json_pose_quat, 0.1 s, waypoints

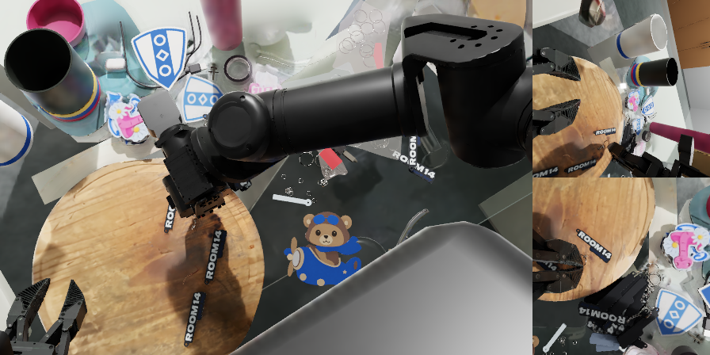R 322 34 40, 0 7 -100, -2 -100 -7, 1. L 303 266 124, 63 -40 -67, -54 -84 0, 32. Camera 158 5 972, 16 -9 -98, -49 -87 0
{"right": {"position": [0.322, 0.034, 0.040], "rotation": [0.037, -0.999, 0.009, 0.003], "gripper": 0.001}, "left": {"position": [0.303, 0.266, 0.124], "rotation": [0.115, 0.876, -0.258, 0.391], "gripper": 0.032}}

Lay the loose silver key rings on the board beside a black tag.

{"right": {"position": [0.322, 0.037, 0.036], "rotation": [0.037, -0.999, 0.008, -0.001], "gripper": 0.000}, "left": {"rotation": [0.111, 0.877, -0.259, 0.389], "gripper": 0.034}}
